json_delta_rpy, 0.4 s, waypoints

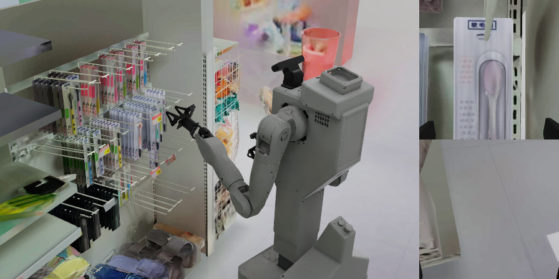R 604 -301 424, 78 -9 -62, 1 -99 15, 89. L 656 266 850, 86 25 44, 28 -96 0, 72. Base. Camera -1318 1731 1953, 67 -58 -46, -66 -75 0

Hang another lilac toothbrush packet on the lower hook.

{"right": {"position": {"x": 0.0, "y": 0.1, "z": 0.0}}, "left": {"position": {"x": 53.7, "y": 18.2, "z": 3.7}, "rotation": {"roll": 0.1, "pitch": -0.3, "yaw": 0.0}, "grip": 0.81}, "base": {"forward": -0.1, "left": 0.0, "turn_left": 0.0}}
